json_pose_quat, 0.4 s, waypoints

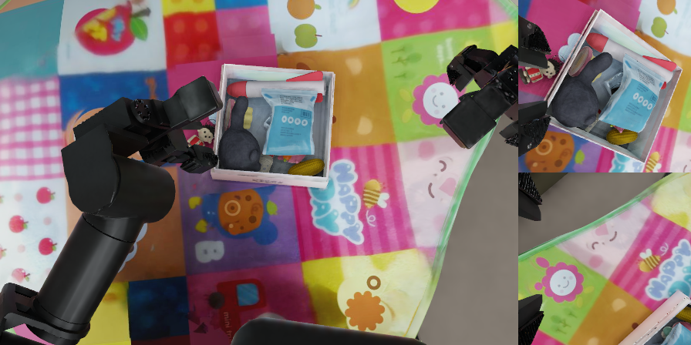R 427 -318 193, 2 -1 -100, 83 56 1, 82. L 456 104 103, 16 -42 -90, -95 -30 -3, 38. Camera 160 43 1133, 22 -2 -98, -10 -99 0
{"right": {"position": [0.427, -0.318, 0.193], "rotation": [0.011, 0.467, 0.884, 0.002], "gripper": 0.082}, "left": {"position": [0.456, 0.104, 0.103], "rotation": [0.123, 0.782, -0.580, 0.192], "gripper": 0.038}}

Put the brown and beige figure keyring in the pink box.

{"right": {"rotation": [0.012, 0.468, 0.884, 0.002]}, "left": {"position": [0.452, 0.161, 0.066], "rotation": [0.171, 0.863, -0.429, 0.204]}}
